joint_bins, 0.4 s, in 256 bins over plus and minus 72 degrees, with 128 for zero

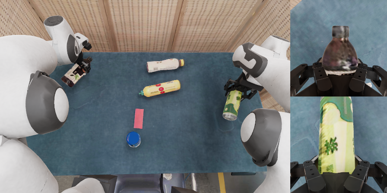R joints -1 38 -14 -93 9 106 131, 563 -381 93, -40 10 -91, 26 97 0, 56. L joints 11 30 6 -110 -5 139 1, 600 436 92, 0 -1 -100, -44 -90 1, 54. Camera 170 36 888, 37 4 -93, 16 -99 2

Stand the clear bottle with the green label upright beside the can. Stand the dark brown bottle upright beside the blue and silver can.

128 128 128 128 128 128 128 47 128 128 128 128 128 128 128 43
